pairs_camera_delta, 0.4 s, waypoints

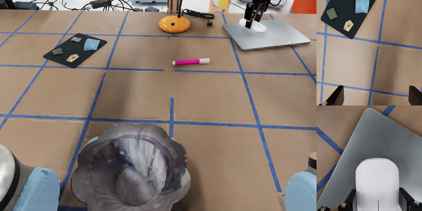R 387 -335 876, 1 69 73, 75 -49 45, 59. L -211 -322 511, -2 70 71, 100 -5 7, 88. Camera 481, -1 -68 -73

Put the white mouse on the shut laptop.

R: position x=+10 y=+15 z=+29 rotation rx=+0.6 ry=+0.6 rz=+0.6 grip=-40
